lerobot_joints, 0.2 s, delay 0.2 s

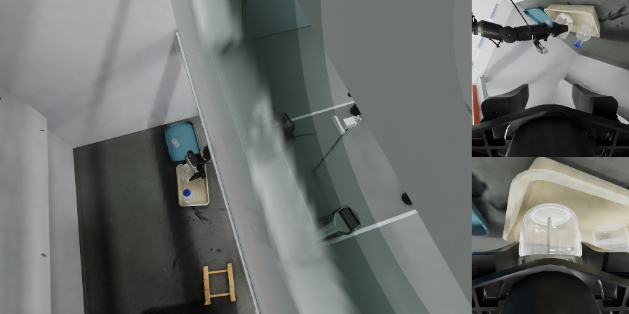R joints 11 125 -102 1 20 0, 601 -182 59, 78 15 -61, -18 98 0, 80. L joints 8 98 -83 -82 67 66, 428 148 248, 48 -86 -20, 72 51 -47, 66. Camera 522 328 1325, -13 -37 -92, -94 33 0
{"right_j1.pos": 11.4, "right_j2.pos": 125.2, "right_j3.pos": -101.6, "right_j4.pos": 1.0, "right_j5.pos": 20.0, "right_j6.pos": -0.3, "right_grip.pos": 94, "left_j1.pos": 7.9, "left_j2.pos": 98.2, "left_j3.pos": -83.1, "left_j4.pos": -81.7, "left_j5.pos": 67.1, "left_j6.pos": 66.3, "left_grip.pos": 77}

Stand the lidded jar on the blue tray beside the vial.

{"right_j1.pos": 11.4, "right_j2.pos": 124.1, "right_j3.pos": -106.6, "right_j4.pos": 0.8, "right_j5.pos": 26.3, "right_j6.pos": -0.1, "right_grip.pos": 47, "left_j1.pos": 7.9, "left_j2.pos": 98.2, "left_j3.pos": -83.1, "left_j4.pos": -81.7, "left_j5.pos": 67.1, "left_j6.pos": 66.3, "left_grip.pos": 77}
